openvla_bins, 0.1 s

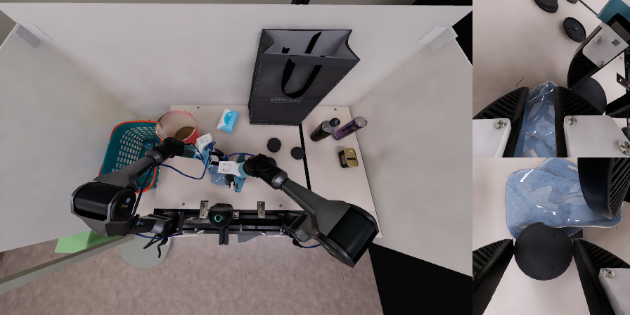R -18 85 643, -36 26 90, 12 -94 32, 73. L -68 2 656, 77 17 61, 34 70 -63, 29. Camera 690, 0 -28 -96

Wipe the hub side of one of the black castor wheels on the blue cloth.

128 126 129 128 128 128 149 128 128 128 128 128 128 77
